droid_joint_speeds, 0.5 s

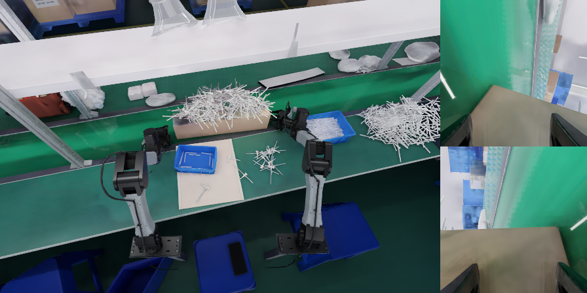R joints -7 151 111 16 -51 65, 653 -261 56, 67 70 -26, -10 -26 -96, 55. L joints 4 123 64 33 14 -91, 558 314 58, 89 -17 -41, 43 5 90, 56. Camera -102 36 963, 53 -1 -85, -2 -100 0

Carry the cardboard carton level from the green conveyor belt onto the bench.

[0.03, 0.16, 0.00, 0.51, 0.02, 0.54, 0.45, -0.07, 0.03, 0.05, -0.01, -0.07, -0.03, 0.44]
